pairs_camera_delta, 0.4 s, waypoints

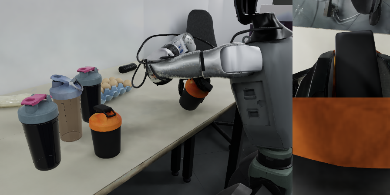R 170 -2 935, -22 86 -46, -95 -29 -10, 78. L 207 -40 860, 53 77 35, -57 63 -52, 30. Camera 411, 0 -93 -37

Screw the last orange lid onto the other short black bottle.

R: position x=+1 y=+0 z=+2 rotation rx=+3.7 ry=-1.6 rz=-5.8 grip=-41 | L: position x=-3 y=+5 z=-1 rotation rx=+1.3 ry=+4.1 rz=+4.5 grip=-30
